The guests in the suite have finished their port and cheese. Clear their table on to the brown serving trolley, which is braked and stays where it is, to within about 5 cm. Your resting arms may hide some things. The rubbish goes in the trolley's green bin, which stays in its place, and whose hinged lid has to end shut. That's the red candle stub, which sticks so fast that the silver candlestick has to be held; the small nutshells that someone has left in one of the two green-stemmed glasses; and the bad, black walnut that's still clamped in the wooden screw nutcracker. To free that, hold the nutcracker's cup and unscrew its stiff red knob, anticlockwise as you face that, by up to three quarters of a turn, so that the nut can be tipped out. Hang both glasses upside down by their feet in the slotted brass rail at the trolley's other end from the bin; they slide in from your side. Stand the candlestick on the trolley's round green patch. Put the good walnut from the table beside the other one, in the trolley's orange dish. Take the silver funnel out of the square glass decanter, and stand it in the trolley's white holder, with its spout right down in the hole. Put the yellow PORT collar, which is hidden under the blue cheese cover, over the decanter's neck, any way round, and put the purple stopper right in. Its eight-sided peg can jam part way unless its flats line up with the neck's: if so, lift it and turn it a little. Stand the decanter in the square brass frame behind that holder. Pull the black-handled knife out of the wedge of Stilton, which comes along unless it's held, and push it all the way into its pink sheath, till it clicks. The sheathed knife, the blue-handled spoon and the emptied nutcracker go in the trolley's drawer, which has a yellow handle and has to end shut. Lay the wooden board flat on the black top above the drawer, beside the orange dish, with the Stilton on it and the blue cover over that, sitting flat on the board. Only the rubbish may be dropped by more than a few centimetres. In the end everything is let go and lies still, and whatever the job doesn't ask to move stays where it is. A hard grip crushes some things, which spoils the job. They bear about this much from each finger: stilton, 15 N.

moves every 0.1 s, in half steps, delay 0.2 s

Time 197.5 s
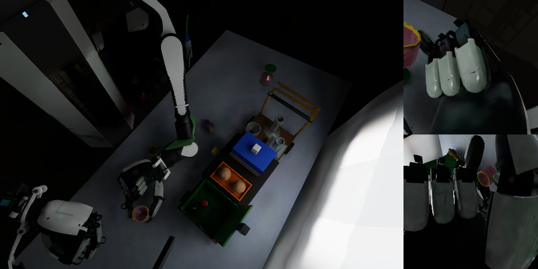C565 R430641238504594465400501490025 L458662262504535406400500496043

L502462500
L500422500
L512412500497494510490
L524428501496484518490
L532466504499476524490
L531486506501474526490
L531496506500474528490
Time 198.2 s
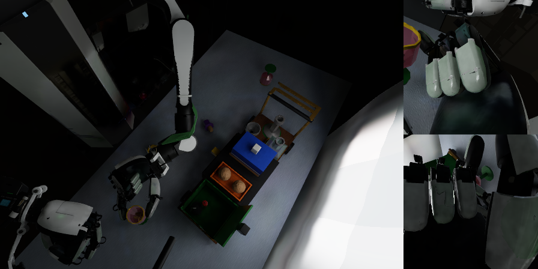C565 R430641238504594465400501490025 L461646260509533406401489487043

L531496506500472528490
L531496506502472529490
L531496506502474531490
L532496504500474530490
L532496504500472528490
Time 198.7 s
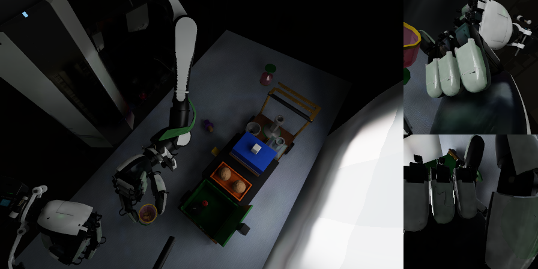C565 R430641238504594465400501490025 L468643260522537410413465464043

L528494506502472529490
L526494505502474531490
L526494503500474530490
L530494504500472528490
L526494503500474528490
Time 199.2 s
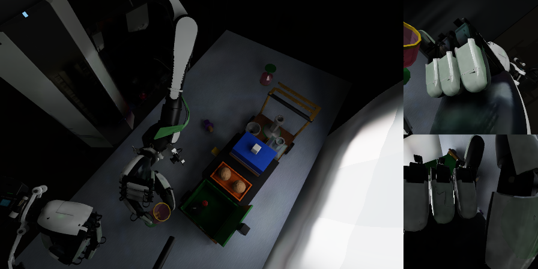C565 R430641238504594465400501490025 L477642261534544417436447445043

L524492501500474530490
L524488499500472528490
L522490499500472528490
L519492496500474530490
L517492494500474528490
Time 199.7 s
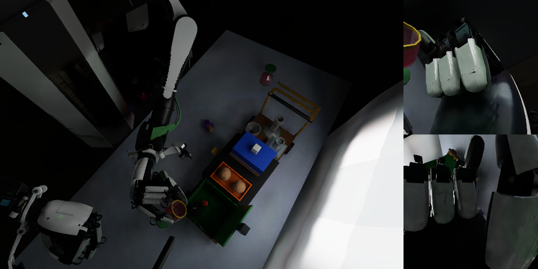C565 R430641238504594465400501490025 L487641262543555429467436430043

L507490495500484516490
L505490495498486514490
L508494497500484516490
L512492498502484516490
L506490497501490510490
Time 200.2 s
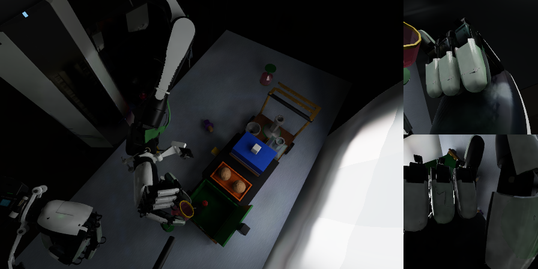C565 R430641238504594465400501490025 L491640262545564437492433426043

L504490497496488518490
L508490497494484528490
L506488497490484533490
L504484497486486532490
L500490498490492519490
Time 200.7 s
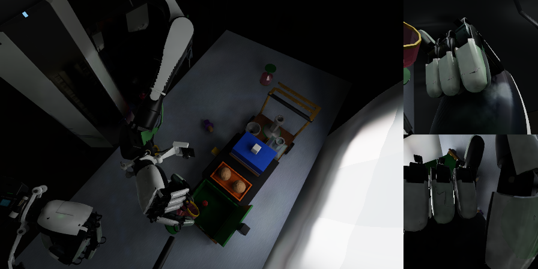C565 R430641238504594465400501490025 L494638261539571441514432428043

L498494498495498505490
hold
hold
hold
L500502502490500513490
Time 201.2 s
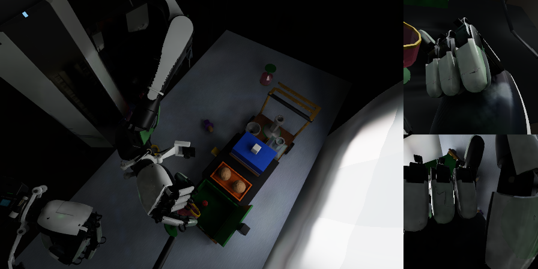C565 R430641238504594465400501490025 L494637261535571439522430432043

L503504504481500526490
L509504507476498529490
L517504510476496527490
L519504512476496527490
L516508514478498529490
L516508514478498529490
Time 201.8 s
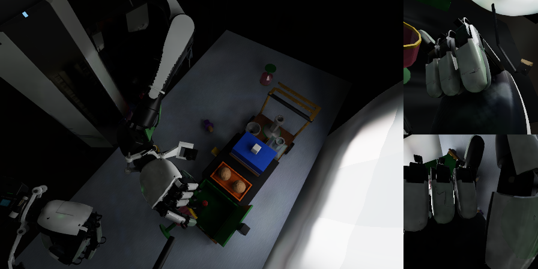C565 R430641238504594465400501490025 L493637260517563424540425447043

L519508512478496527490
L519510512478496527490
L517510512476498529490
L517512512478496529490
L521512513478496527490
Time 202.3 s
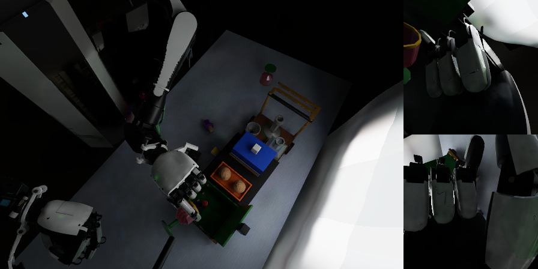C565 R430641238504594465400501490025 L494638262500548412560430462043

L517512510478498527490
L517516512478498527490
L519516512478496529490
L519516512478496529490
L515510510488496517490
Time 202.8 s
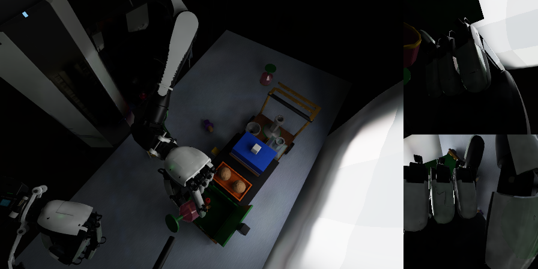C565 R430641238504594465400501490025 L496640263490527404578442476043

L513506508
L507504505
L506504503
L506502503
L506502503
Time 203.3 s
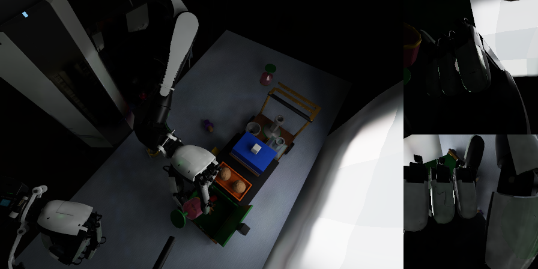C565 R430641238504594465400501490025 L497642264490521403583447480043

L504502502
L504502502
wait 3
L498498530497500506490
L494498560493498511490
L496498580492496513490
L499500554497498508490
L509500552497500508490
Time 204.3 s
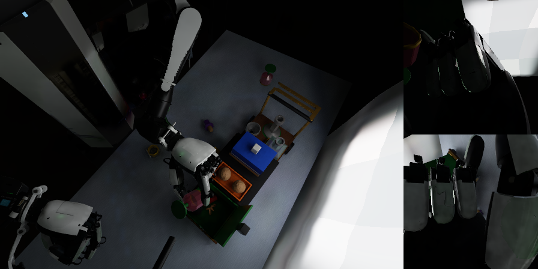C565 R430641238504594465400501490025 L497641273490516402586451483043

L518502561494500511490
L526504576494498513490
L523506555497496508490
L525504554497496506490
L525504560495498509490
